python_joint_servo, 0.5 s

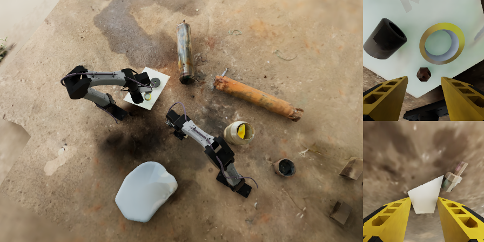R joints 76 128 96 -60 1 -9, 106 -29 11, 1 -2 -100, 100 -8 1, 47. L joints -33 79 38 -53 0 5, 153 335 27, -4 3 -100, -61 -79 0, 59. Camera -76 -133 1139, 20 13 -97, 52 -86 0
right.servo_j([1.323, 2.227, 1.682, -1.043, 0.025, -0.165])
right.gripper.move(0.047)
left.servo_j([-0.575, 1.371, 0.669, -0.924, 0.005, 0.080])
left.gripper.move(0.059)

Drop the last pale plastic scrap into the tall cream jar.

right.servo_j([1.329, 2.136, 1.794, -1.252, 0.006, -0.147])
right.gripper.move(0.001)
left.servo_j([-0.777, 1.400, 1.015, -1.189, 0.002, 0.280])
left.gripper.move(0.060)
